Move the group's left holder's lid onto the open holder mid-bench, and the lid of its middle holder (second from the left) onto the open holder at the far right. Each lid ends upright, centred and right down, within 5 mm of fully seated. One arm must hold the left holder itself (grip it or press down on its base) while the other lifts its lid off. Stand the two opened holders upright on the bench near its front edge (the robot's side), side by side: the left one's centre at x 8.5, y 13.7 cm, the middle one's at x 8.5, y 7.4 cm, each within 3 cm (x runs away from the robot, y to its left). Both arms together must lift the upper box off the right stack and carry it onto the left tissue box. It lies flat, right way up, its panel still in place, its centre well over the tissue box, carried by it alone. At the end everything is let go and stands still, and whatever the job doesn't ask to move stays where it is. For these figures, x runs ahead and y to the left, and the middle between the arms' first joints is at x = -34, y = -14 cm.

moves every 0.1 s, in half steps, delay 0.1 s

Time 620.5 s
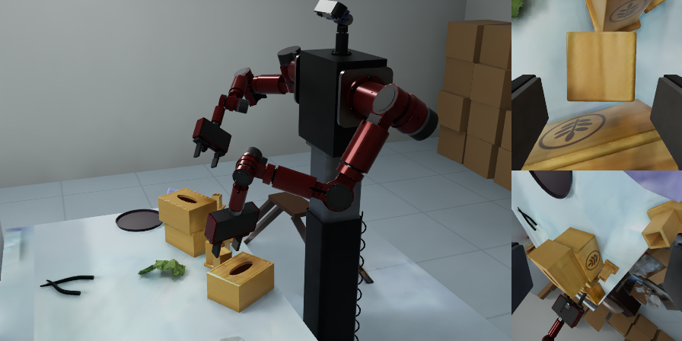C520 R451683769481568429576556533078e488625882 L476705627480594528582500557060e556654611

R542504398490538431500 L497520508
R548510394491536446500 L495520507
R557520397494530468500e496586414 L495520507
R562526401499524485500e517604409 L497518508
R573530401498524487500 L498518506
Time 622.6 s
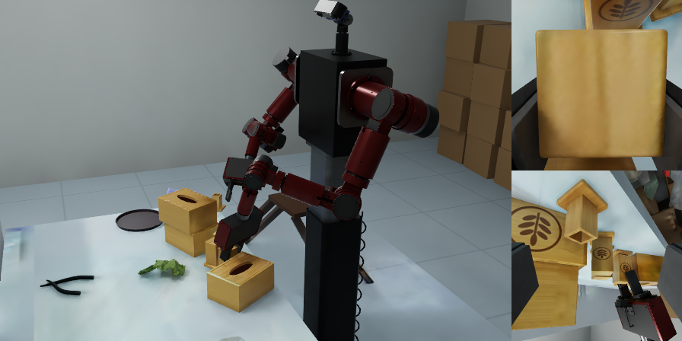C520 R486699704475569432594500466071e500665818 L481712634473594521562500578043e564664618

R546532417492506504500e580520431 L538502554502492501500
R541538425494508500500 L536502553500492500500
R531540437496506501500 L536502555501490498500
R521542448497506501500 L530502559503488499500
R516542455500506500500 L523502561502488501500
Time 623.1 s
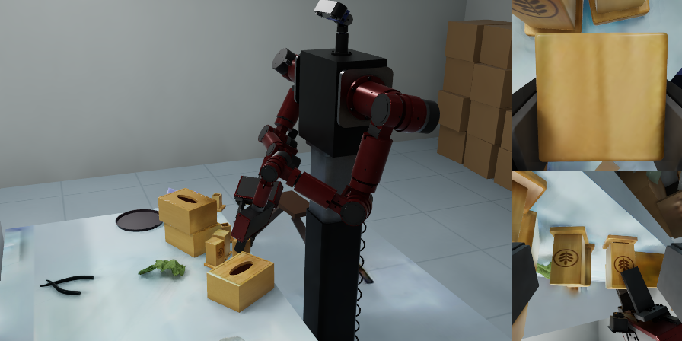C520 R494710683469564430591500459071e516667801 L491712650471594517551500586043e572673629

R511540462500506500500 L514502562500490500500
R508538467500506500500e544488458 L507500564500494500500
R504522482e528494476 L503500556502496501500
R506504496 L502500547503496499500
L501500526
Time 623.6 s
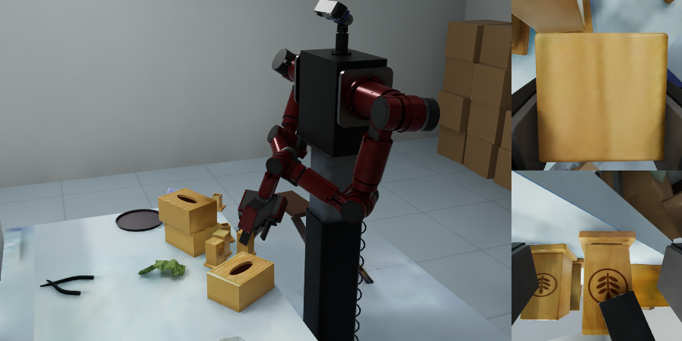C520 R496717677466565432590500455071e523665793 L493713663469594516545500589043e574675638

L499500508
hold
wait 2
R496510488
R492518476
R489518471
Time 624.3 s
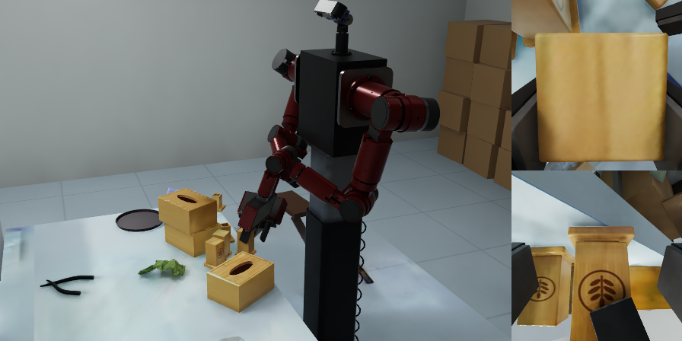C520 R495719675466565432590499455071e524664791 L493713665470594516545499589043e573675640

R489518471
R492514476
R494512481
R495510485
R496508488
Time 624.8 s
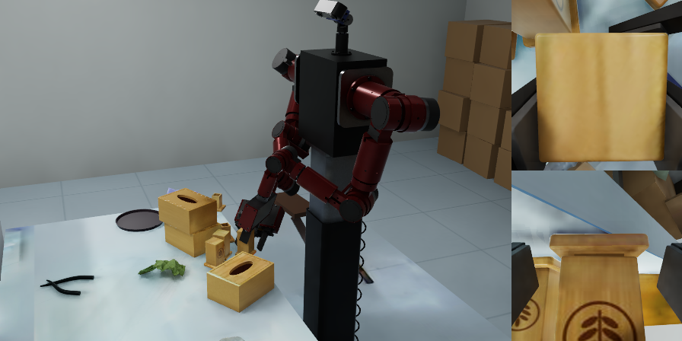C520 R493724669466565432590499455071e528658782 L493713665470594516545499589043e573675640

R498504493499500502479
R499498497499500502479e494498500
R500500500500500500492e489500502
hold
hold
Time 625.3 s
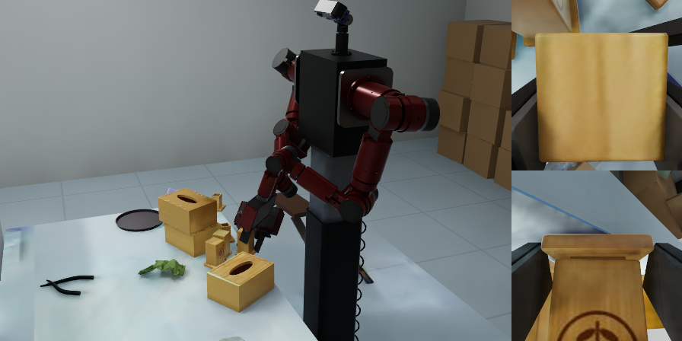C520 R493724668466564431590500455054e529655780 L493713665470594516545499589043e573675640

hold
R500500500500500500506
hold
hold
hold
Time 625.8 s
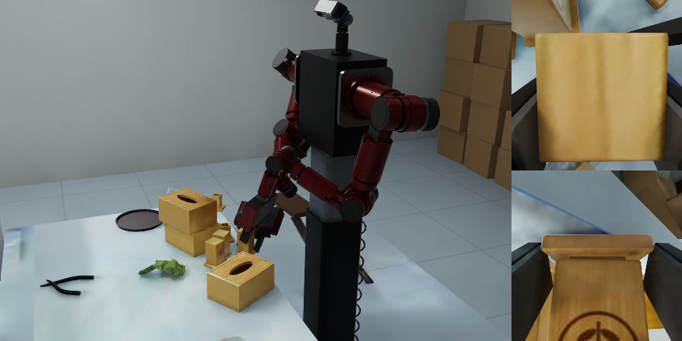C520 R492724668466564431590500455054e529655780 L493713665470594516545499589043e573675640

L502476501
L502454501
L497444501
L496442501
L497440501
Re484500503 L497440501
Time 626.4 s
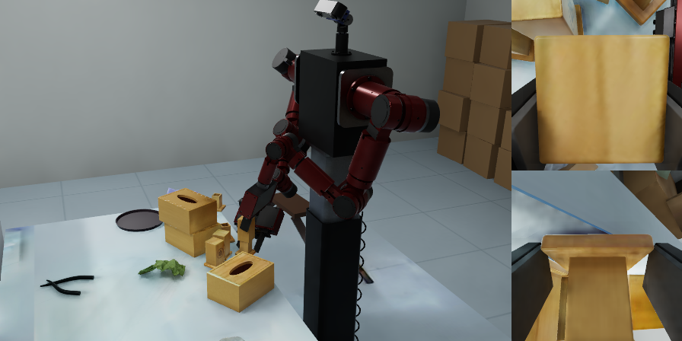C520 R493724668466564431590500455054e529655780 L493700665470594516545499589043e568672641

Re482500502 L494442506501494503500
L490442509501490504500
R502500501500500500517 L482456526504472506500
R502502501501500498517 L473472541509452510500
R509488516501500498505 L471492551511446510500
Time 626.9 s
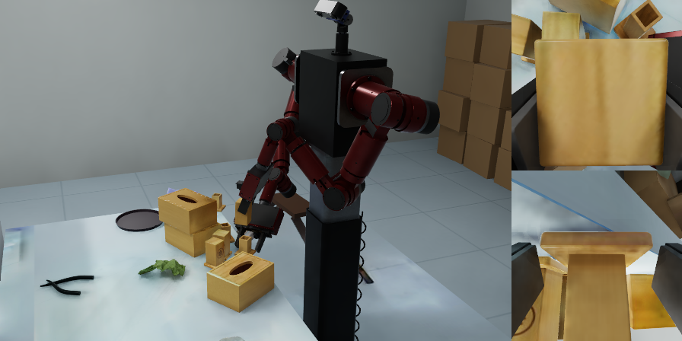C520 R492724668466564431589500455071e525657783 L489687669462592511523498597042e563668650

R517470531 L471506553512444508500
R516464550 L469514557512444508500
R519464562e449536573 L471518560512444508500
R509478577496500501500e459538587 L478526551509460505500
R497492588495498502500 L482534545505474504500
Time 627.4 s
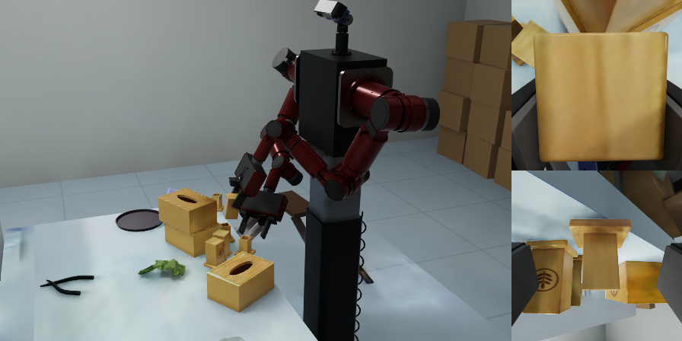C520 R496714681465562430589500455070e516665799 L481690683452588498474488596043e565667664

R487506597496498501500 L488540534502486501500e500500500
R482508598495498502500 L493542527e496504486
R471514594496502501500e509530601 L495524509
R462518589497504501500e518524593 L499508502
R463518568501506498500 L500500500
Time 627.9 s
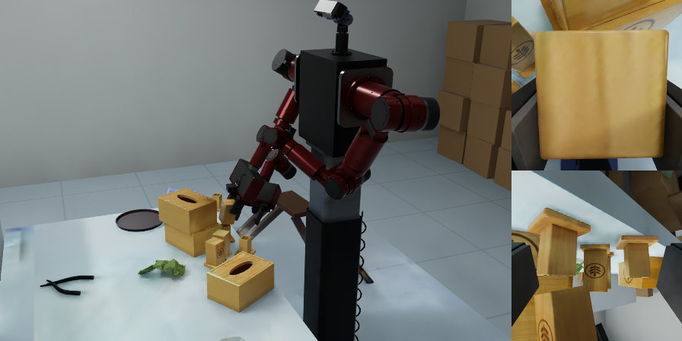C520 R488714704462557427589501455070e513673822 L479698689452588496468487594043e565667665

R465514545501506498500
R484508522
R502506507
R508504501
R506504500
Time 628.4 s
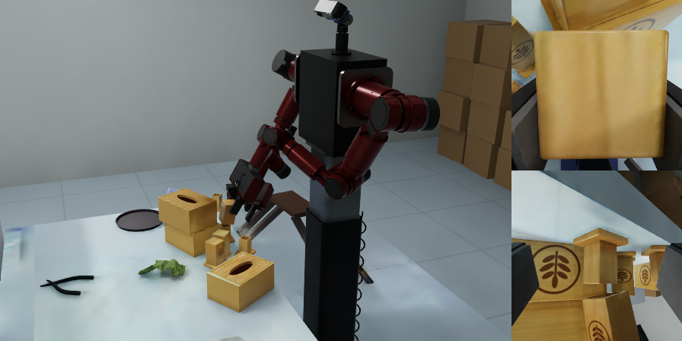C520 R483716710460557428588501452070e513674829 L479698689452588496468487594043e565667665

R506504500
R506502500
R504502499
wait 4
L501506503
L502510505
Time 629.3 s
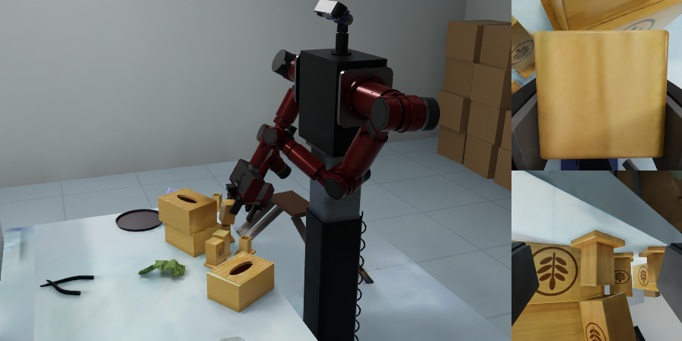C520 R484716710461557428588500452070e513674829 L479698689452588496468487594043e566667665

L502510505
L499510502
L497510501
L500506500
L497504501
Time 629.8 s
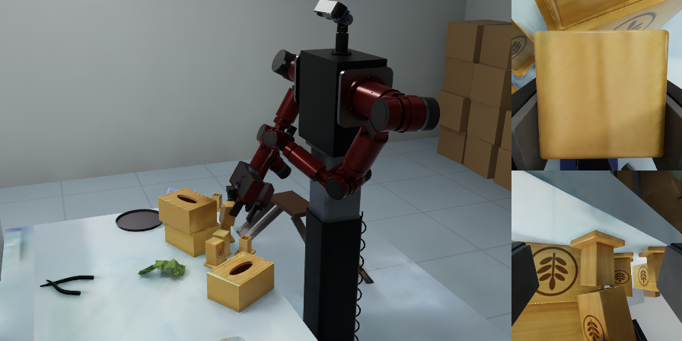C520 R484716710461557428588500452070e513674829 L478700690452588496468487594043e566667665

L495504502
L495502502e491498490
L495502502e491498488
L494502498
L496502501
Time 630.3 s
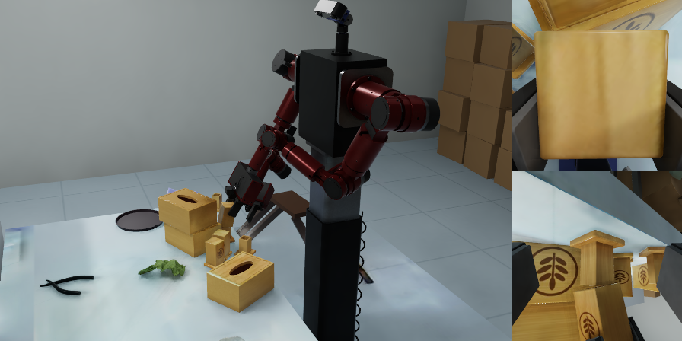C520 R484716710461557428588500452070e513674829 L477701690452588496468487594043e564666664

hold
L497502501499498497500
L497504501498498493500
L497502503496498492500
L495500502496500492500
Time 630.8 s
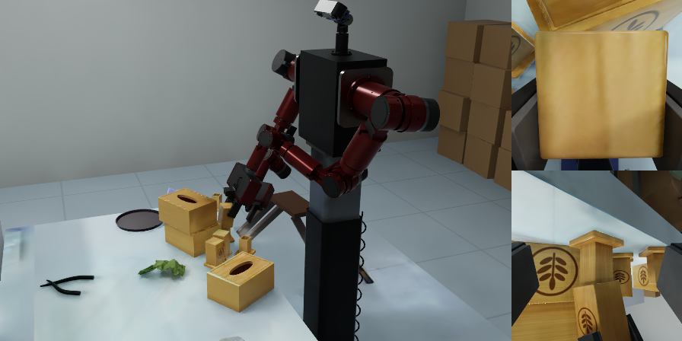C520 R484716710461557428588500452070e513674829 L477702691455589494467489594043e563665665

L495500502496500492500e476482496
L496498501e480488491
L496500499497500497500
L498504499496500492500
L497504501496500492500
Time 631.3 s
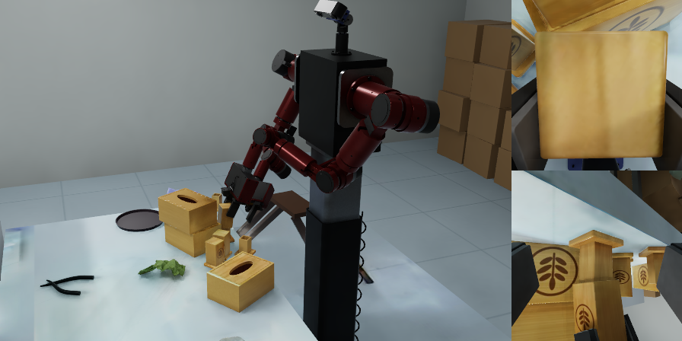C520 R484716710461557428588500452070e513674829 L476702691461592492466494594043e558661665

hold
hold
Le493496491
Le493496491
hold
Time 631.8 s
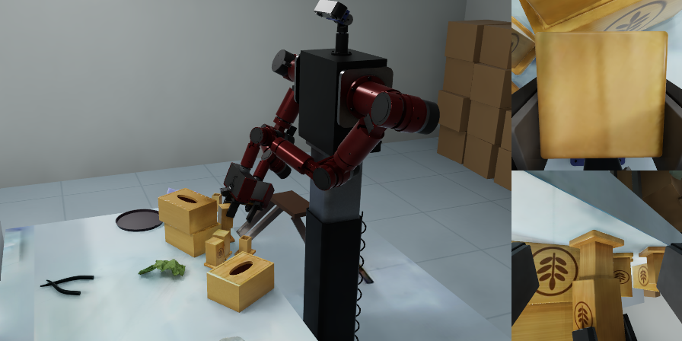C520 R484716710461557428588500452070e513674829 L476702691463592490466496594043e556659665

hold
hold
hold
hold
L500514500498500493500
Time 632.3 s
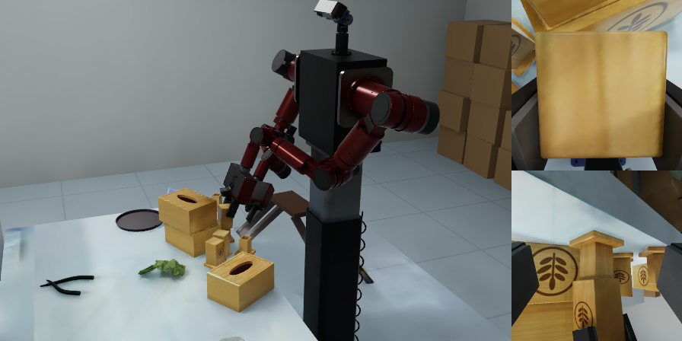C520 R484716710461557428588500452070e513674829 L476702691463592491466496594043e555659665

L498526499496500488500
L497528501496500492500
L497530501
L500528500
L503526499
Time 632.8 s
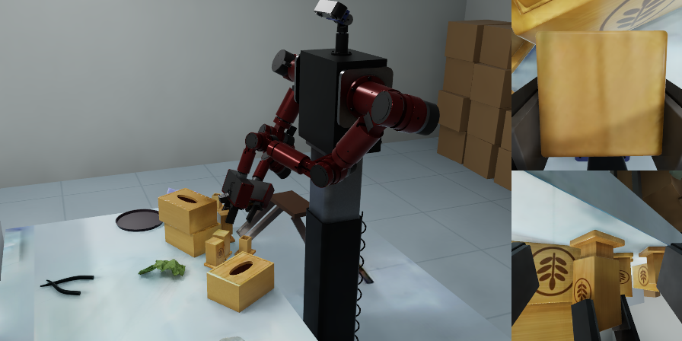C520 R484716710461557428588500452070e513674829 L475709691468594489466500594043e554657665

L503520499e498504487
L501516498e496502486
L499508497
hold
hold
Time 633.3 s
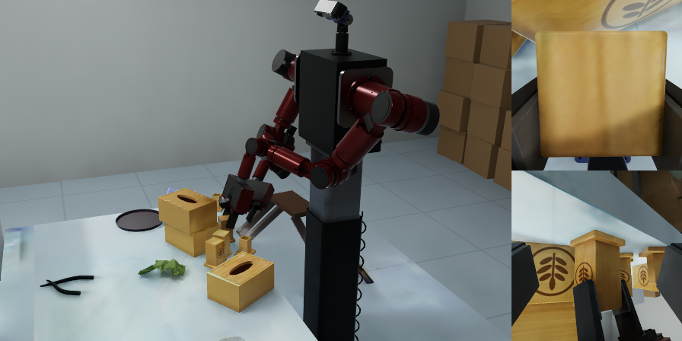C520 R484716710461557428588500452070e513674829 L475713691468594489466500594043e554658663

hold
L500502500500500500517
L500502500500500500517
L501500498500500500506
hold
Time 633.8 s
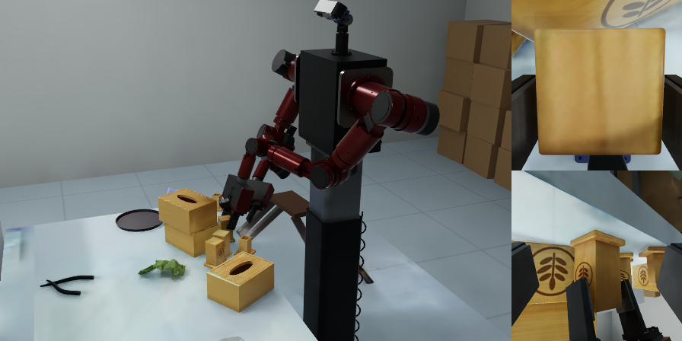C520 R484716710461557428588500452070e513674829 L476713691468594489466500594059e554658664

hold
hold
L504476501
L506452502
L508436503499502502500
L513428500499506502500
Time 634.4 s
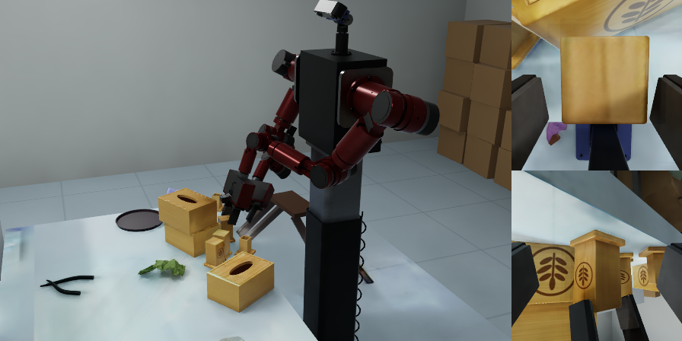C520 R484716710461557428588500452070e513674829 L477707691468594488466501594059e554658663

L526454473502526501500
L538482448502546501500
L544508429500552500500
L544520424500554500500
L545526420500554500500
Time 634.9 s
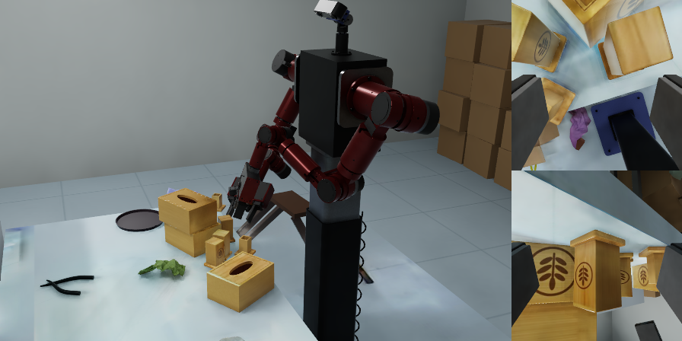C520 R484716710461557428588500452070e513674829 L485699681466594501502499600059e559666650

L548524419498556499500e551534414
L540520429498548499500e547524434
L532518446500538500500
L518510468500520500500
L505504487
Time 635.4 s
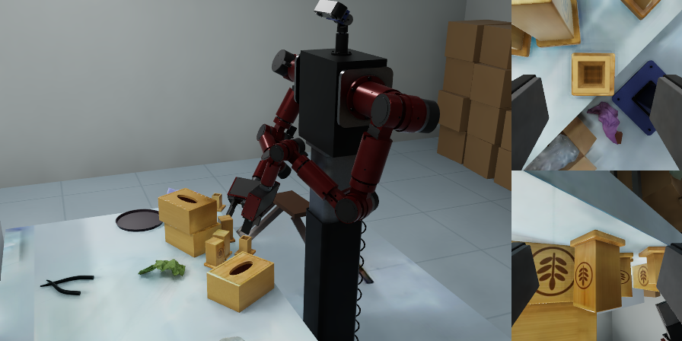C520 R484716710461557428588500452070e513674829 L495704665470594516545500589059e569672631

hold
hold
hold
L493520502500500500489
L486542504500500500489
L488548504
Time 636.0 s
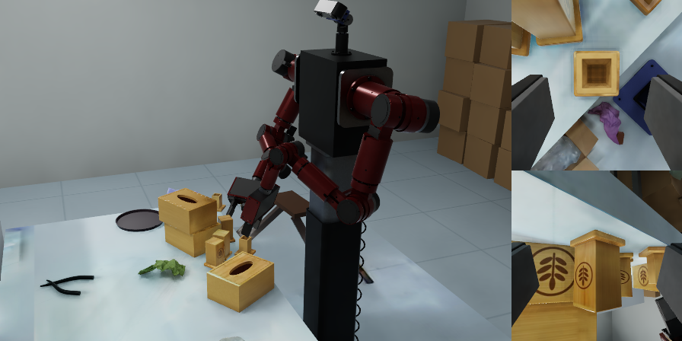C520 R484716710461557428588500452070e513674829 L494709665469594516545499589050e570672630

L488546504
L490540505
L490538505
L495522502500500500476
L500504500500500500476
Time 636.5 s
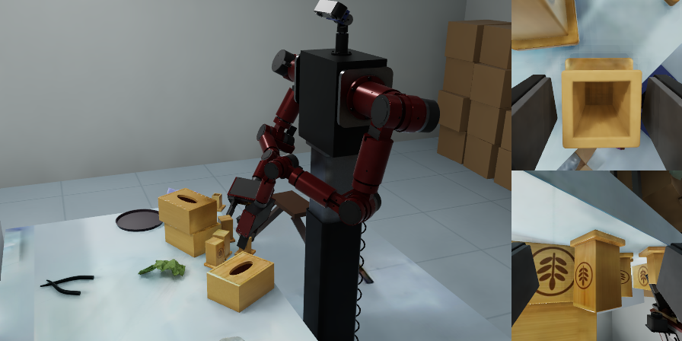C520 R484716710461557428588500452070e513674829 L491718666470594516545500589042e571673630

L500500500500500500491
L500500500500500500494
L500500500500500500494
L500500500500500500494
L500500500500500500504
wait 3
L501480496
L501462490
L507472462
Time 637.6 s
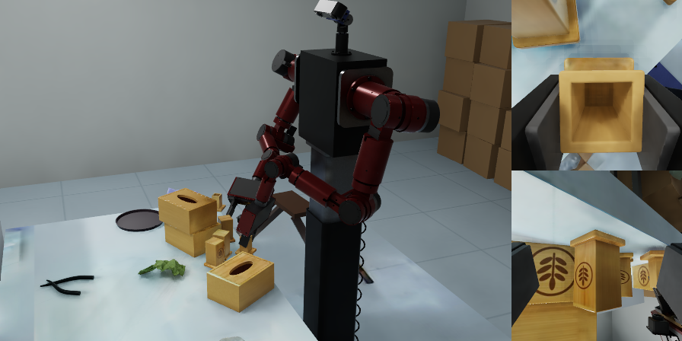C520 R484716710461557428588500452070e513674829 L491716665470594516545500589031e572673629

L514486435
L520496424498496499500
L521500423
L520502424
L519502422
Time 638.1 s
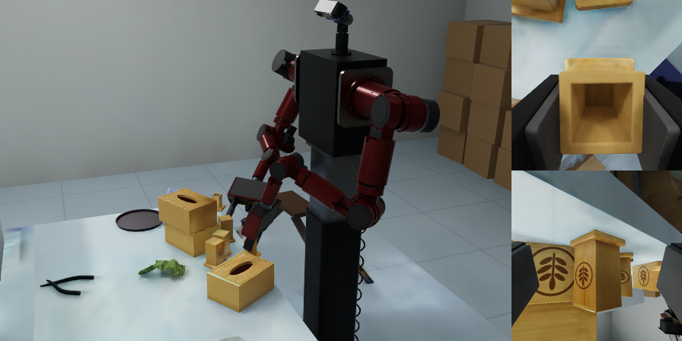C520 R484716710461557428588500452070e513674829 L496713648470594515544500590031e576673620

L512514447
L507528473
L506528489
L503522497
L500512500
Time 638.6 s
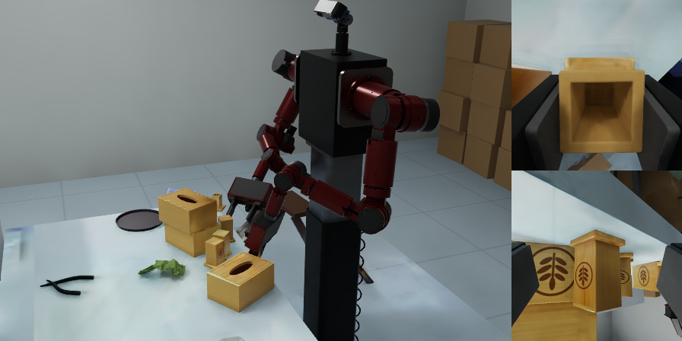C520 R484716710461557428588500452070e513674829 L498718639469594515544500590031e581673615

hold
hold
hold
L500500500500498500514
L500500500500498500514
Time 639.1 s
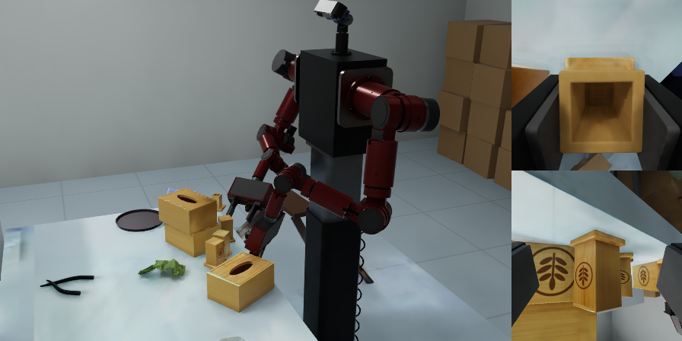C520 R484716710461557428588500452070e513674829 L498718639470594515544500590040e582673615

L502500501500500500505
hold
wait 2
L500476500
L500452500
L496434501
